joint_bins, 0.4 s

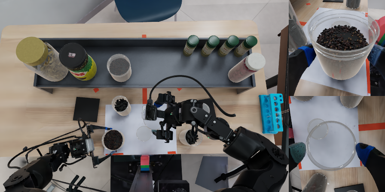R joints 34 43 -63 103 45 33 -55, 219 -38 127, 1 49 -87, 99 -9 -4, 79. L joints -9 -45 71 47 0 -22 -71, 146 121 61, 19 -95 -23, -98 -20 0, 77. Camera 153 -7 848, 20 0 -98, -3 -100 -1

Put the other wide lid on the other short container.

150 117 103 145 138 136 119 173 99 138 146 122 160 110 118 167
